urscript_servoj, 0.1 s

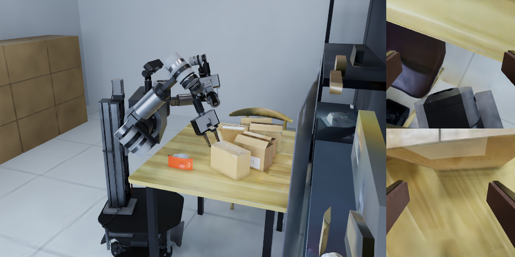R joints 44 86 -18 -103 108 75 142, 454 -198 121, 39 -8 -92, -72 -65 -25, 57. L joints 0 67 -67 -114 -110 149 -6, 444 467 188, 21 -4 -98, -98 -2 -21, 74. Torso joints 372. Base. Head -19 45. Camera 442 -1917 828, -5 94 -34, 100 6 0
servoj([0.7751, 1.5017, -0.3172, -1.8010, 1.8919, 1.3041, 2.4730]) # right
rq_move(59) # right
servoj([0.0057, 1.1643, -1.1704, -1.9878, -1.9175, 2.5932, -0.0995]) # left
rq_move(0) # left
set_torso([0.372])
set_base([0.000, 0.000, 0.0000])
set_head([-0.3273, 0.7780])

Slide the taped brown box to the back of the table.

servoj([0.7608, 1.5070, -0.3316, -1.8128, 1.8723, 1.2862, 2.4898]) # right
rq_move(65) # right
set_base([0.000, 0.000, -0.0004])
set_head([-0.3252, 0.7760])
